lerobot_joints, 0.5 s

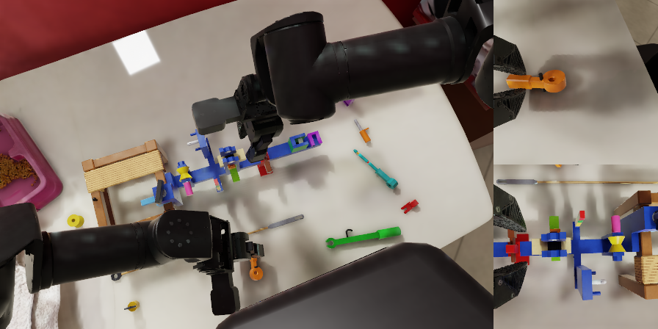R joints -80 -31 94 -108 -48 69 27, 387 -48 186, -2 19 -98, 100 -3 -3, 39. L joints -68 31 -127 -105 -42 -9 -35, 167 16 22, -19 -29 -94, 18 93 -33, 18. Camera 168 29 942, 23 -8 -97, -33 -94 0
{"right_j1.pos": -79.6, "right_j2.pos": -31.1, "right_j3.pos": 94.1, "right_j4.pos": -108.5, "right_j5.pos": -48.1, "right_j6.pos": 68.8, "right_j7.pos": 27.2, "right_grip.pos": 41, "left_j1.pos": -67.9, "left_j2.pos": 31.0, "left_j3.pos": -126.5, "left_j4.pos": -104.9, "left_j5.pos": -41.7, "left_j6.pos": -8.7, "left_j7.pos": -35.3, "left_grip.pos": 19}

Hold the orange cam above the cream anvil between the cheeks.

{"right_j1.pos": -79.6, "right_j2.pos": -31.1, "right_j3.pos": 94.1, "right_j4.pos": -108.5, "right_j5.pos": -48.1, "right_j6.pos": 68.8, "right_j7.pos": 27.2, "right_grip.pos": 42, "left_j1.pos": -71.3, "left_j2.pos": 34.3, "left_j3.pos": -125.4, "left_j4.pos": -111.8, "left_j5.pos": -40.0, "left_j6.pos": -8.3, "left_j7.pos": -38.8, "left_grip.pos": 0}
